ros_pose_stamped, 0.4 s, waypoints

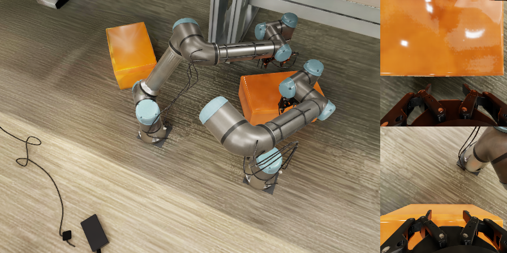R 312 -335 191, 0 0 -100, -52 85 0, 88. L 574 -173 190, 0 0 -100, -53 85 0, 87. Camera -605 -205 1298, 48 22 -85, 42 -91 0
right_pose: {position: {x: 0.3119, y: -0.3348, z: 0.1913}, orientation: {x: -0.272, y: 0.962, z: 0.002, w: 0.001}}
right_gripper: {position: 0.0876}
left_pose: {position: {x: 0.5737, y: -0.1732, z: 0.1901}, orientation: {x: 0.274, y: -0.962, z: -0.002, w: 0.001}}
left_gripper: {position: 0.0875}

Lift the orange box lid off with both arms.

right_pose: {position: {x: 0.3136, y: -0.3337, z: 0.1819}, orientation: {x: -0.272, y: 0.962, z: 0.002, w: 0.001}}
left_pose: {position: {x: 0.5725, y: -0.1729, z: 0.1811}, orientation: {x: 0.275, y: -0.962, z: -0.001, w: 0.000}}
